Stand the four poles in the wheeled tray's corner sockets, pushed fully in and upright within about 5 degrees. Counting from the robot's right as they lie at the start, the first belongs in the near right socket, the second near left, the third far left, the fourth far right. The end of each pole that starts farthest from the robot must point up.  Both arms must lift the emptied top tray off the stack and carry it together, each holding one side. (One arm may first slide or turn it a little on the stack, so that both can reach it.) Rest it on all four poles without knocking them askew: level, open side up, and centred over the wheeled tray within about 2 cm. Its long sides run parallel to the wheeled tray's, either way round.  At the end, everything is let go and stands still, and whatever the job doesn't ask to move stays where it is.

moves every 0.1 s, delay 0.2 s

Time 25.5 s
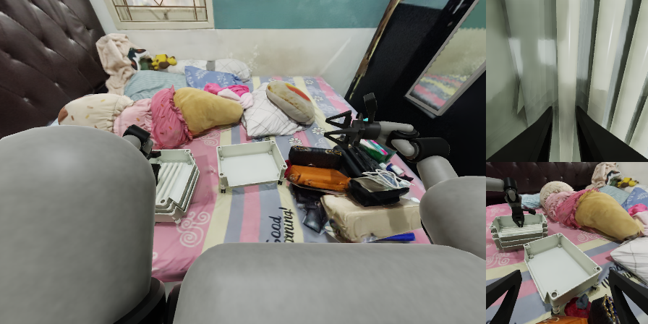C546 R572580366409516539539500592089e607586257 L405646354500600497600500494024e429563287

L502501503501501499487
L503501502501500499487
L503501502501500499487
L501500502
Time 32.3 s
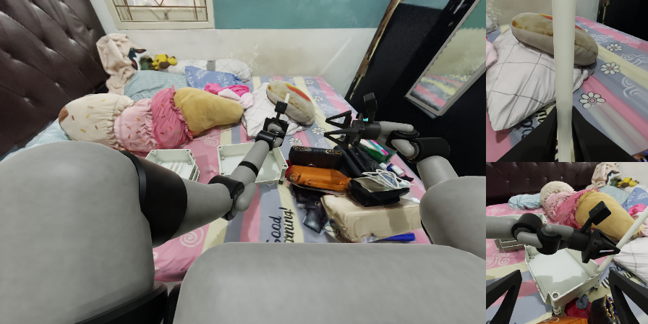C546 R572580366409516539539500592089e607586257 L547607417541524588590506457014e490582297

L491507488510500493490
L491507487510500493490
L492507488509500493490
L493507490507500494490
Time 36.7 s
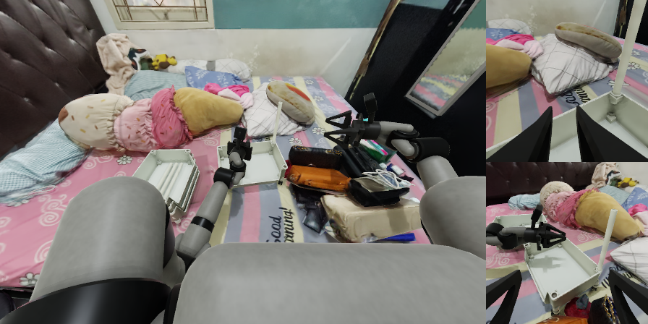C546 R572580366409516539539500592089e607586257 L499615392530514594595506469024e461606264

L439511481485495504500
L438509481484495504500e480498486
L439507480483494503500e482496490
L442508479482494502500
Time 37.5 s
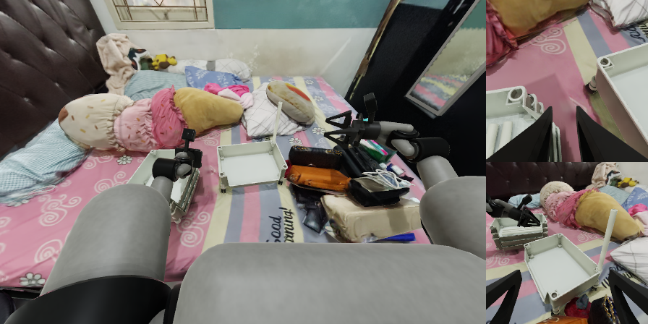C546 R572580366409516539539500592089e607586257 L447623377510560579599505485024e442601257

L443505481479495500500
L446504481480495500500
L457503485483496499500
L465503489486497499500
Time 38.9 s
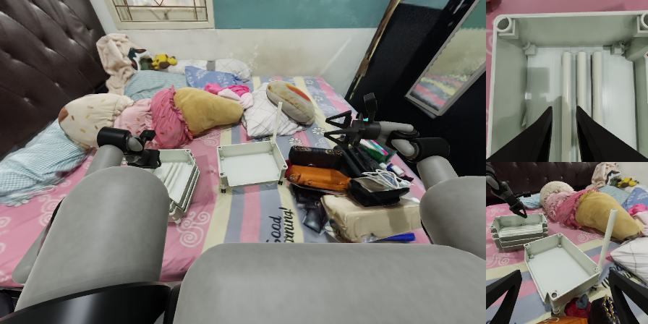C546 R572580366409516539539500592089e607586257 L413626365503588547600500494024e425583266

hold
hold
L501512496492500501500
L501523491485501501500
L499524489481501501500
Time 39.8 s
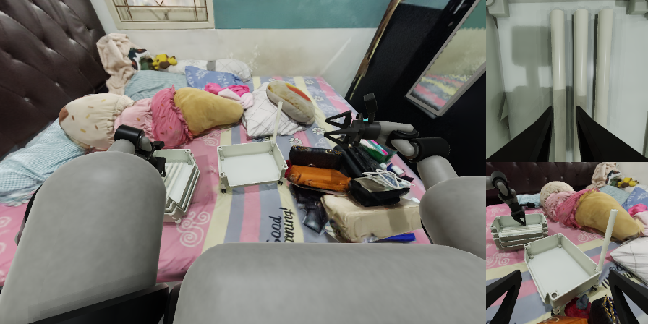C546 R572580366409516539539500592089e607586257 L414638360503598521600499492024e425574276

L500510493489500501500e503477520
L498503499495500501500
L496502502497500502500
L500506499497500501500
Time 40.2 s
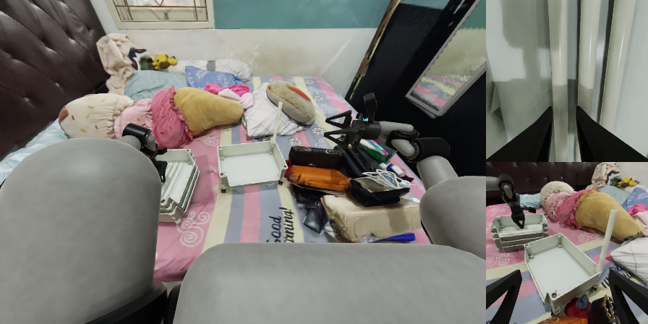C546 R572580366409516539539500592089e607586257 L413642356501600506600499493024e426568282

L502504500
L501505500498501500500e502492507
L500506498497501501500e504489509
L500505499497500501500
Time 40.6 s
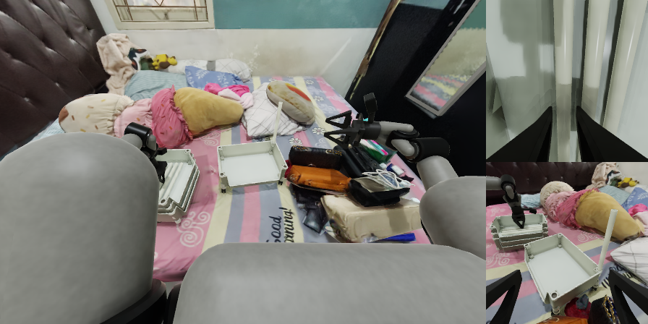C546 R572580366409516539539500592089e607586257 L413644354500600500600500493024e427564285

L500502502498500501500
L501502503499501500476
L501501503501501500476
L500501503501500501487
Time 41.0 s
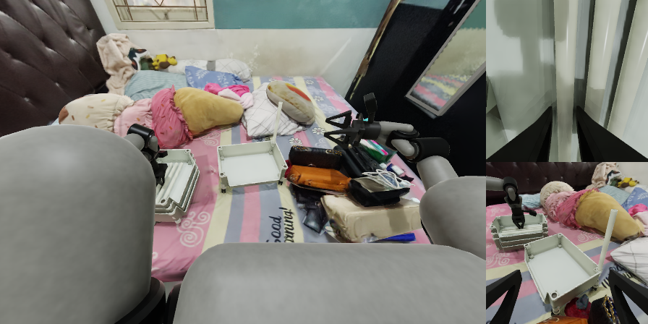C546 R572580366409516539539500592089e607586257 L413645354501600497600499493014e429562287

L500500503501500501487
L499500502501500501487
L500500502
hold
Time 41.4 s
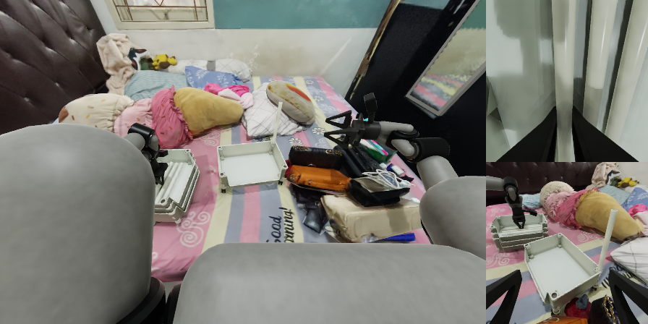C546 R572580366409516539539500592089e607586257 L413645355500600498600500493014e429562287

hold
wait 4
L500496500502500499490
L500491500505500499490
L497481498509500500490
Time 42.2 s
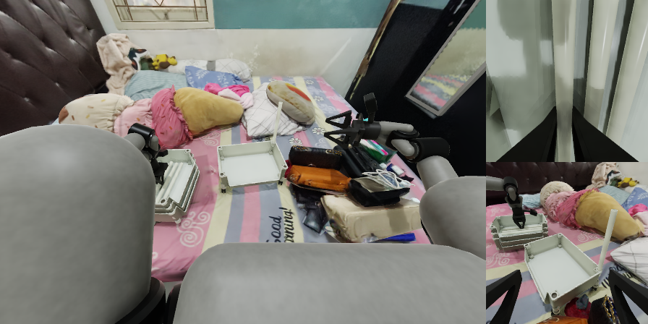C546 R572580366409516539539500592089e607586257 L414644356501600500600499492014e427563285

L495477493512500500490
L498473498515500498490e476504463
L502473501516500497490e480499467
L510470518520499495490
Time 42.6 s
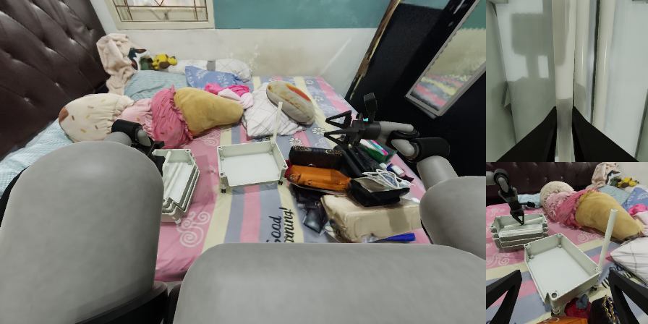C546 R572580366409516539539500592089e607586257 L414633357504598519600498492014e421567275

L516469530523499494490
L528475536523499493490
L534480538523499492490
L539481540523498492490
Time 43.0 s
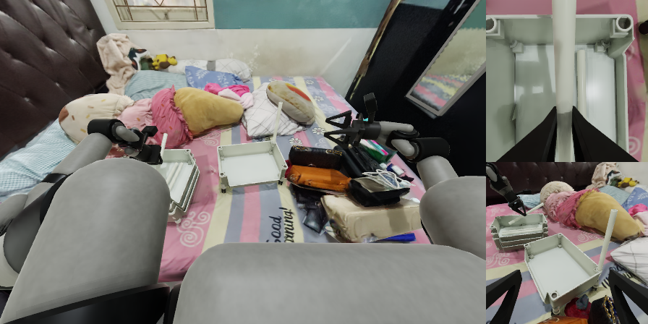C546 R572580366409516539539500592089e607586257 L422618370511584553599492492014e419572267

L540479541524498492490
L543478540524498492490
L543480538524497492490e532535507
L548483535524497492490e538537507
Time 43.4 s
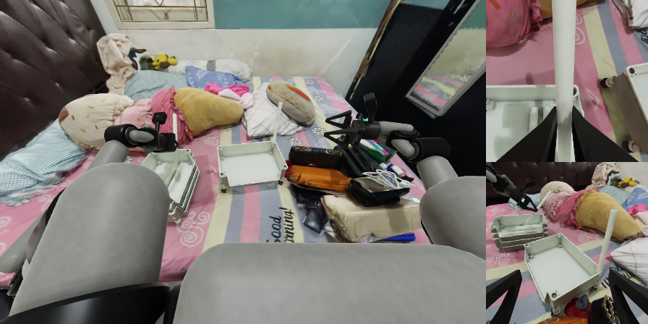C546 R572580366409516539539500592089e607586257 L435609385517563575598484491014e426582268

L551484533524498491490
L551484529523498492490
L546485525522497493490
L538492518517497494490e539522506
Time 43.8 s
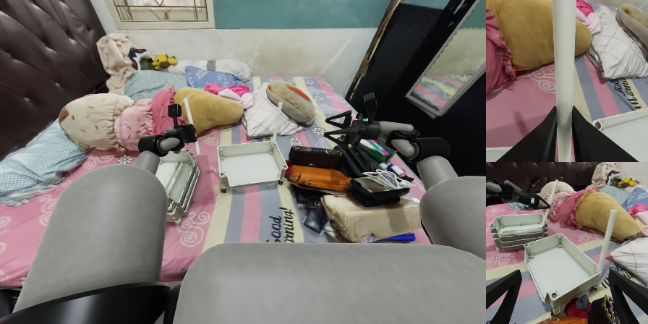C546 R572580366409516539539500592089e607586257 L454601398518532593597477489014e439593270

L532499513514498494490e538520504
L523505508510499495490
L517513504505500497490
L507515501
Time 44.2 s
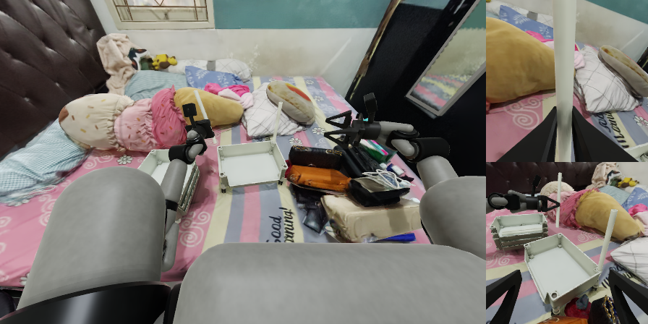C546 R572580366409516539539500592089e607586257 L467598404516510598595472487014e450599271

L503514501
L504508501
L505505500e507504500
L505502500e506503500
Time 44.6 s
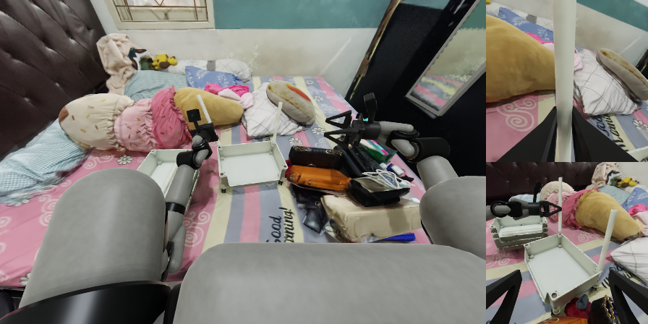C546 R572580366409516539539500592089e607586257 L467602404515509598595472488014e453601271

L503503500
hold
hold
L502506499498502501490
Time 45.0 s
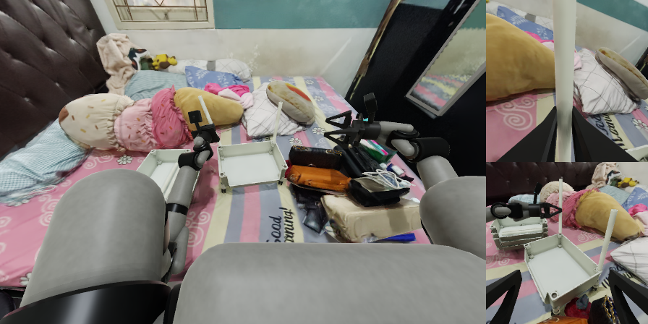C546 R572580366409516539539500592089e607586257 L468603404516508598595472487014e455601271

L503510498496502502490
L502510499
L501508500
L500507500
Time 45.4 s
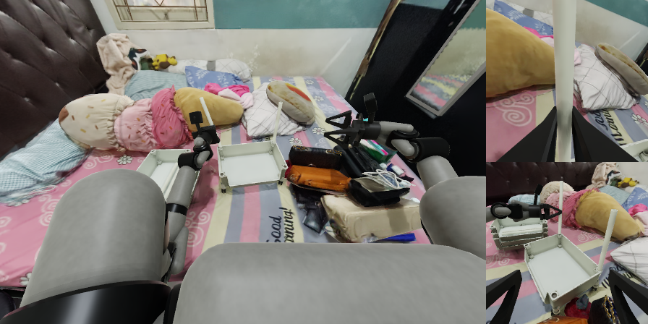C546 R572580366409516539539500592089e607586257 L469605404517512598595472487014e454601271

L501506500e507504499
L500504501e508504500
L498504502
L497504503
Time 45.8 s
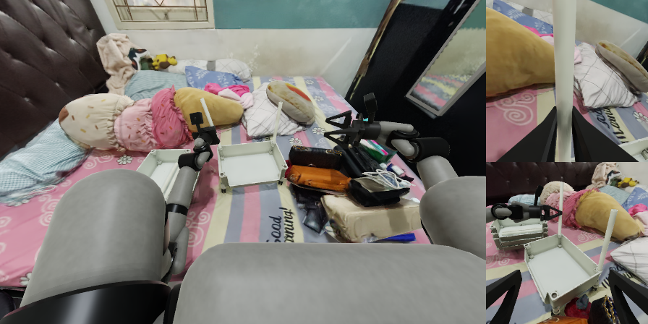C546 R572580366409516539539500592089e607586257 L469606404517511598595473486014e455602271

L496505503
L495506503
L495506503
L499505501502500502490
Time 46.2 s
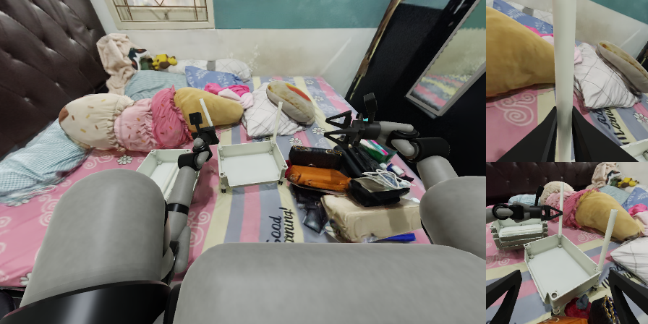C546 R572580366409516539539500592089e607586257 L467607405518512598595473486014e456602271

L502503498504500504490
L507502495506500507490
L512505493506500510490
L512505492507500511490
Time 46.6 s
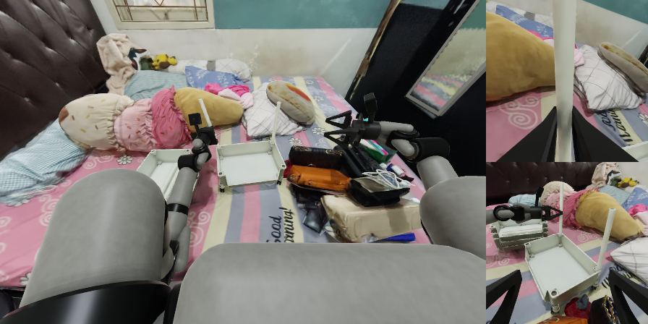C546 R572580366409516539539500592089e607586257 L467607405516508598597479485014e456602271

L512504491508500511490
L510507491507500509490
L508509492505500508490
L506509494503500506490
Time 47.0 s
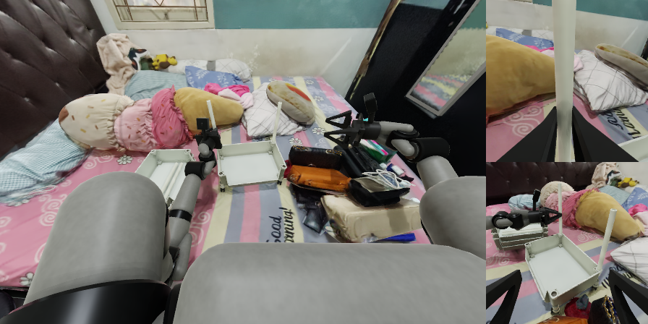C546 R572580366409516539539500592089e607586257 L472607402516499599598495484014e456603268

L503509496
L501510498e507504497
L500510498e508504498
L500510498
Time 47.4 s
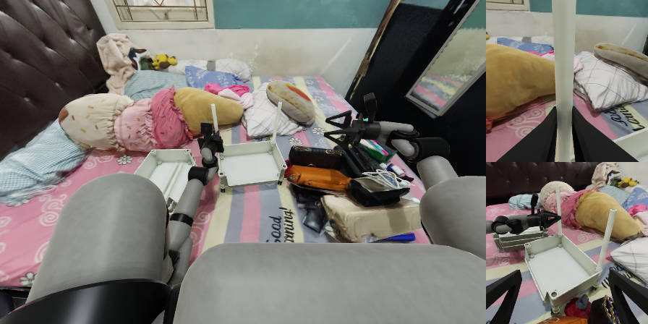C546 R572580366409516539539500592089e607586257 L473609400516497599599501484014e456604267

L500509499
L500507499
L500503500
L500503500
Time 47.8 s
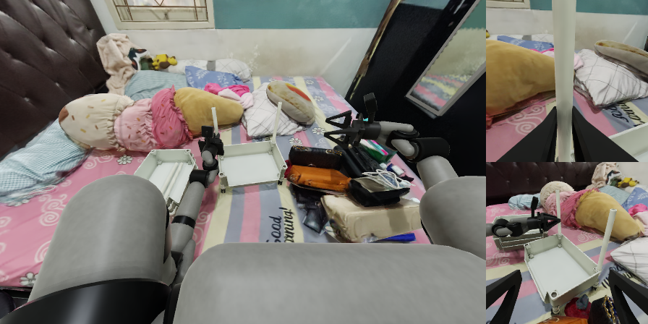C546 R572580366409516539539500592089e607586257 L473612400516497599599501484014e458604267

L500503499
L500503500
L500503500
L500503499
L500503499
L500503499
L500503499
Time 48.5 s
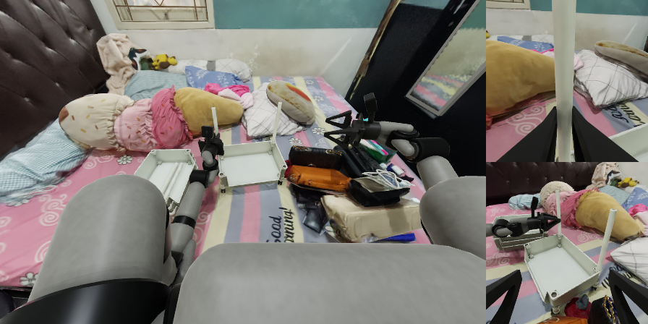C546 R572580366409516539539500592089e607586257 L473612400516497599599501484014e458605267

L500503500
L500503500
L500503500
L500502500
L500502500
L500502500
hold
L500502500
L500502500
hold
L500502500499500500517
L500502500499500500517
L500502500499500500515
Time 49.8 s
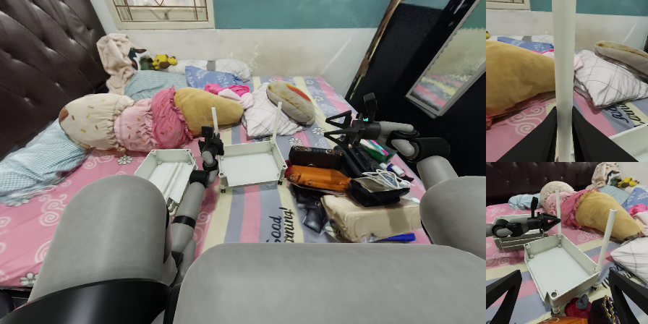C546 R572580366409516539539500592089e607586257 L473612400516496599599501484015e458605267

L501495500
L501494501
L500495501
L500496501
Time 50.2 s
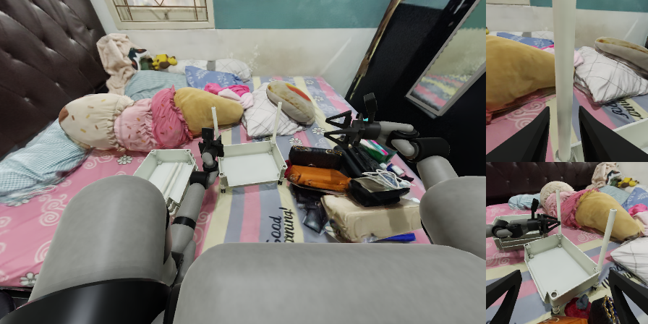C546 R572580366409516539539500592089e607586257 L473614400516498599599500484030e458605266

L500495494
L499495488
L495497475498500500500
L490503465495499500500
L475518465486498502500
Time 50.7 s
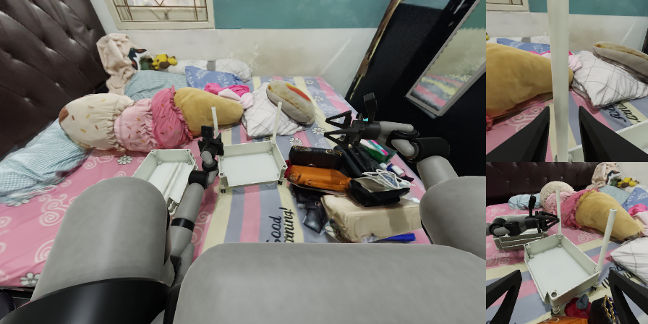C546 R572580366409516539539500592089e607586257 L473610395517498598598501483030e455605262

L463533471478497503500
L454536477475497503495e481496484
L455532481475498503495e482494493
L455522484475499502500
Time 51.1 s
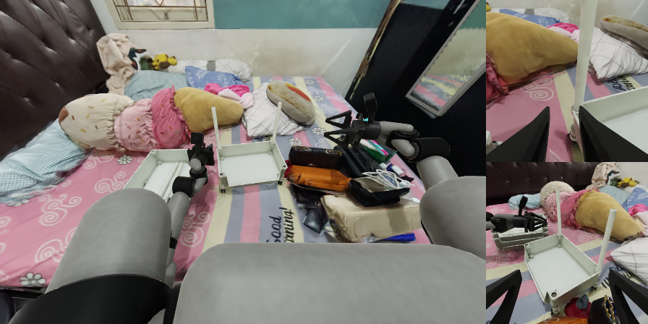C546 R572580366409516539539500592089e607586257 L460619384513524596599500487028e448605253

L456515485475499503500
L456500487476499503500
L457492488476499503500
L463490490478499503500
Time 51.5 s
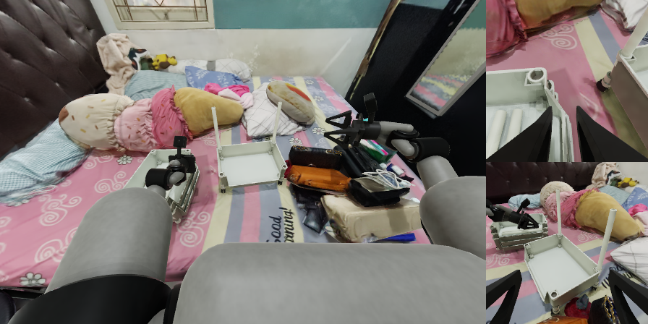C546 R572580366409516539539500592089e607586257 L439628375509562578599499490024e438599256

L468490491479499503500
L480495493483499502500
L487497497487499502500
L497503499491500500500
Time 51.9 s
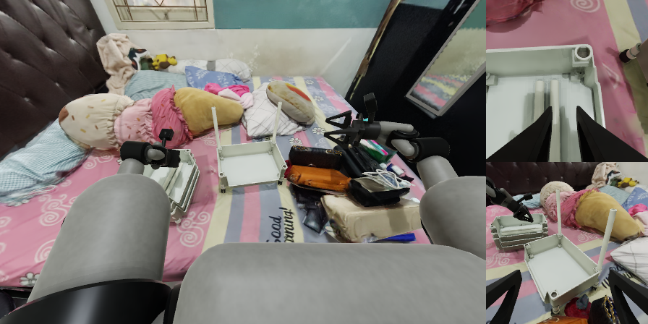C546 R572580366409516539539500592089e607586257 L428625372504580560600501492024e432591263

L499504499494500500500
L499504499497500500500
L500504499
L499502500
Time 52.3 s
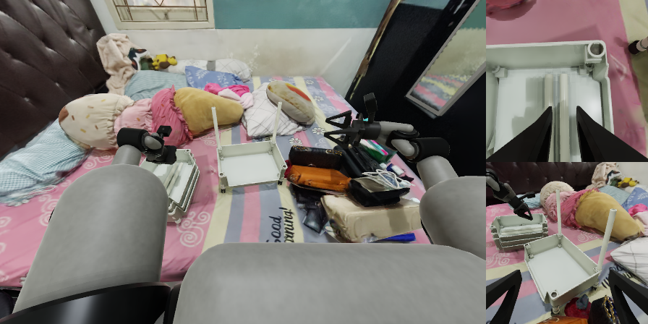C546 R572580366409516539539500592089e607586257 L428625372504585553600501492024e430587268

hold
hold
L500502499
hold
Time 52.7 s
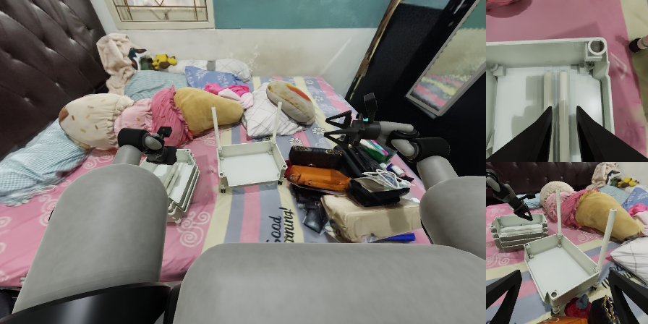C546 R572580366409516539539500592089e607586257 L427625372504585553600501492024e430586269

hold
L500513496492500500500
L500525492484500501500
L500525491481500501500
L498518493483499502500
L498507498491499501500
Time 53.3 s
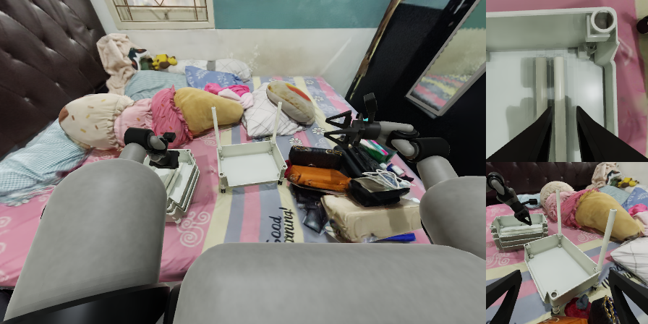C546 R572580366409516539539500592089e607586257 L428635367504594535600499491024e430583274

L501507497491500500500e499483515
L500510494489500501500e499478518
L498509494490500502500
L496503498494499502500
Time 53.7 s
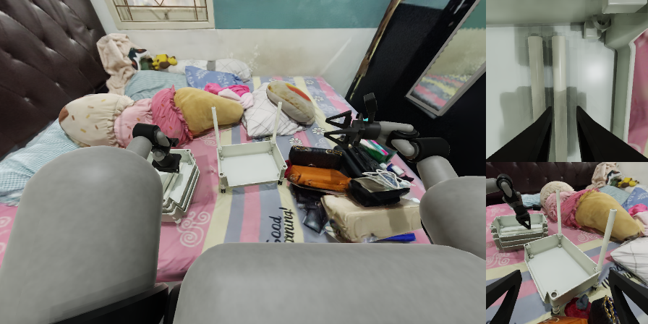C546 R572580366409516539539500592089e607586257 L428641364502599516600499491024e431576281

L498503499496500501500
L502507497496501500500
L502505499
L500503500498500500500e499489506
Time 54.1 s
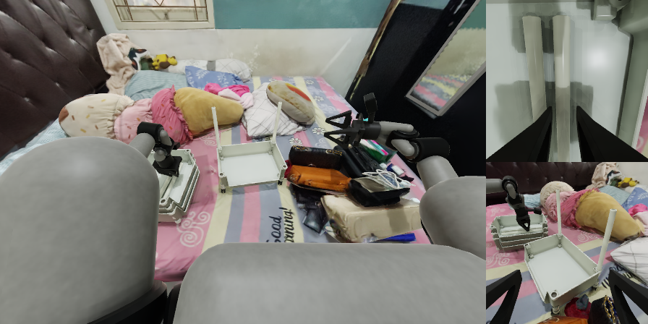C546 R572580366409516539539500592089e607586257 L427643362501600510600499492024e431571285

L501504500497500500500e500486508
L498504500498499501500
L498503501499499501500
L501503501499501501476e501494505
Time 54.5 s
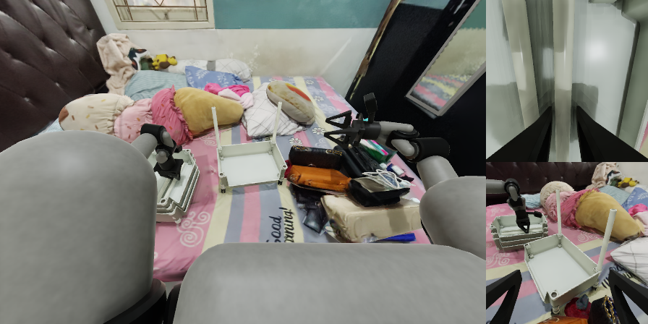C546 R572580366409516539539500592089e607586257 L427644361502600505600499492024e432568287

L502502502500501500476e500494503
L500500503501500500487
L498500502501500501487
L498500502501500501487
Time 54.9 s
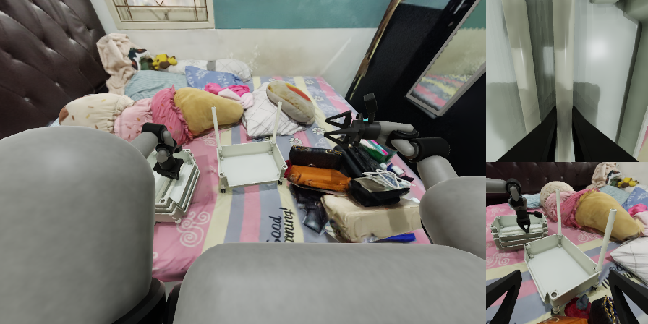C546 R572580366409516539539500592089e607586257 L428645361501600504600499491014e432566289

hold
hold
hold
hold
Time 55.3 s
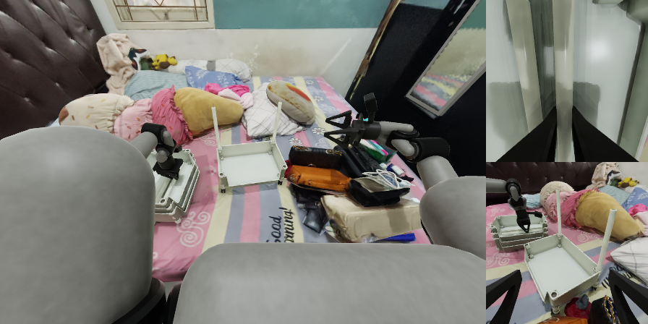C546 R572580366409516539539500592089e607586257 L427645361500600504600500491014e432566288

L501494500503500500490
L501488500506500499490
L499479498508500499490
L497475494509500500490
L506466497512507500490e476497472
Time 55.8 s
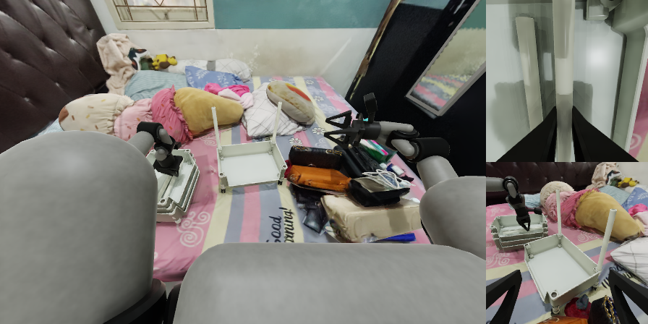C546 R572580366409516539539500592089e607586257 L428639363502599514600499492014e428567283

L514461499513512500490e474484474
L527461505514517500490
L536463510515520500490
L551470511514521497490
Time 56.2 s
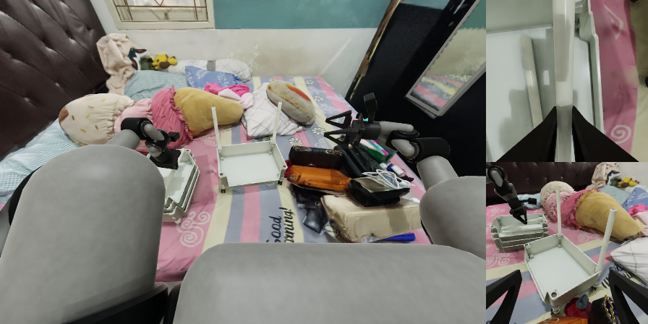C546 R572580366409516539539500592089e607586257 L434623364506595532597501478014e420566275

L556476510512519497490
L560479511512517496490
L563479512513516495490
L565480512513514493490
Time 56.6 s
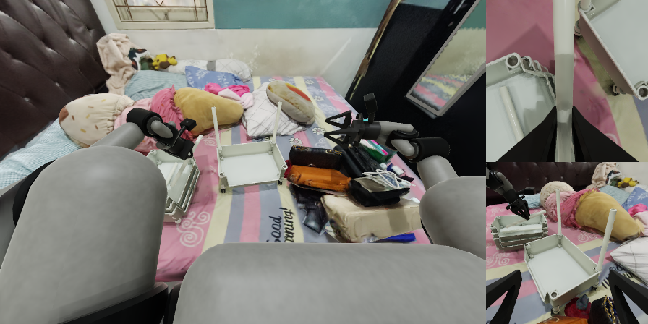C546 R572580366409516539539500592089e607586257 L455613368521587545588503453014e418563273

L566483509512513492490
L567484508511510492490
L568483508511509492490
L568482508512506491490
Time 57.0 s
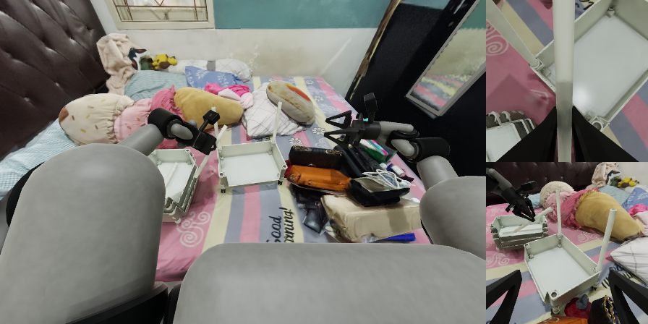C546 R572580366409516539539500592089e607586257 L483606372539574555579504439014e424569276

L567482507512505490490e530532511
L568483505512503489490e535536509
L570487503511502489490
L570487501512500489490
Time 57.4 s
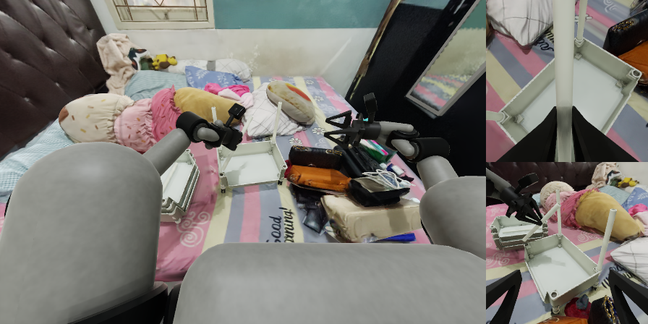C546 R572580366409516539539500592089e607586257 L505599375549560563576505436014e433578280

L567485503512498488490
L563488502512497488490e554537498
L562490501512496488490e559537493
L558493498510495488490
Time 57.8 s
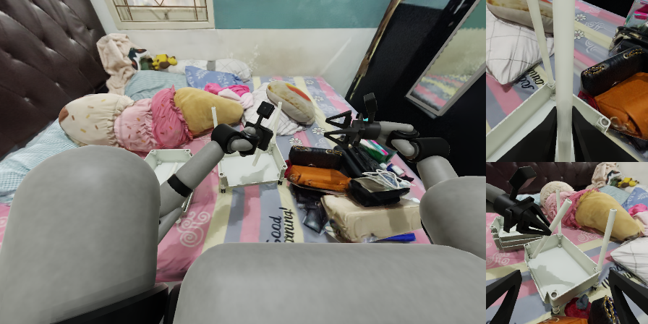C546 R572580366409516539539500592089e607586257 L531593376555540573579506438014e449589282

L550495497509495490490
L530500501508495493490
L519505501505497495490e530517484
L508511500e525517481
